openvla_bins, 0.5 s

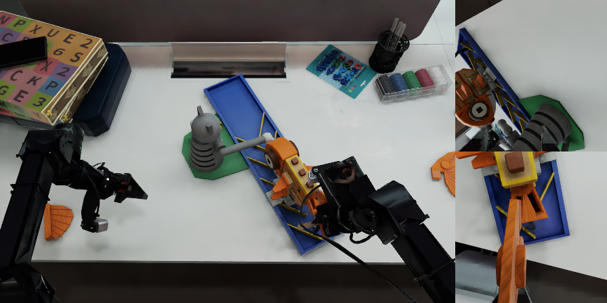R 207 135 766, -4 21 98, 97 -23 9, 4. L -195 94 827, 68 37 64, -68 0 73, 36. Camera 938, -2 -47 -88

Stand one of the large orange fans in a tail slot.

127 130 140 128 128 128 0 128 128 128 128 128 128 106
